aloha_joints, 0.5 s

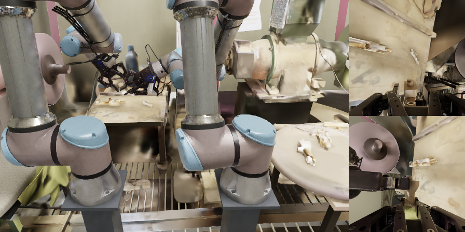R joints 99 -67 121 -162 -33 -164, 464 211 137, 1 86 -51, 8 -51 -85, 23. L joints 91 -80 115 -128 -122 -191, 505 228 143, 4 -53 -85, 18 -83 53, 52. Camera -564 -15 565, 88 0 -48, 0 -100 -1
[1.587, -1.394, 2.009, -2.237, -2.137, -3.328, 0.60, 1.736, -1.173, 2.119, -2.819, -0.574, -2.865, 0.27]

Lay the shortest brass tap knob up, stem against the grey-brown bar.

[1.583, -1.392, 2.018, -2.252, -2.136, -3.332, 0.05, 1.735, -1.174, 2.119, -2.819, -0.575, -2.865, 0.00]
